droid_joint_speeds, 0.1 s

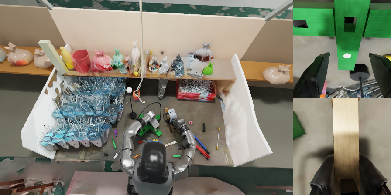R joints -76 -38 47 34 69 61 -4, 406 -119 15, 51 21 -84, 38 -93 0, 26. L joints -97 24 -87 44 10 4 -79, 370 62 54, 19 19 -96, -75 67 -2, 57. Camera -134 31 1120, 56 4 -83, 7 -100 1

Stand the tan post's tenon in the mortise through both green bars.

[-0.29, -0.18, -0.21, -0.21, 0.33, 0.52, -0.27, 1.00, 0.09, 0.80, 0.07, -0.90, 0.06, -0.30, 0.54, 0.29]
